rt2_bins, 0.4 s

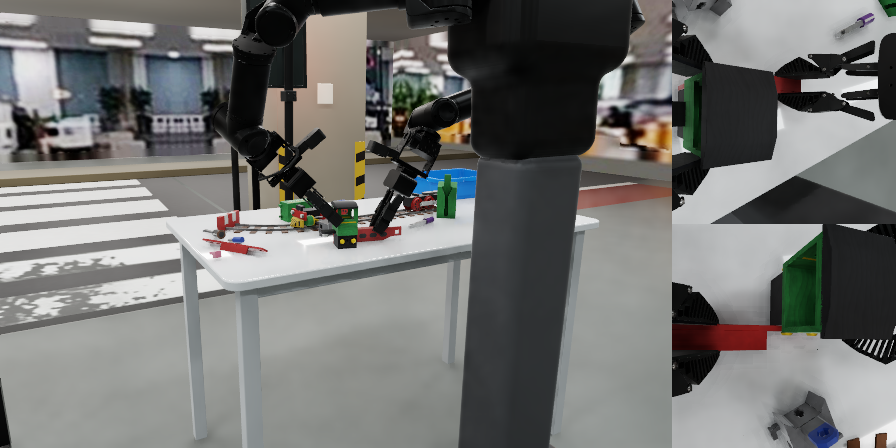R 334 141 35, 12 47 -87, 97 -24 0, 22. L 328 257 74, -18 -69 -70, -97 26 0, 62. Camera -729 828 344, 86 -46 -23, -47 -88 0

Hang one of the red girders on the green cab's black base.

0 127 126 128 128 128 128 255 127 127 128 127 128 127 202
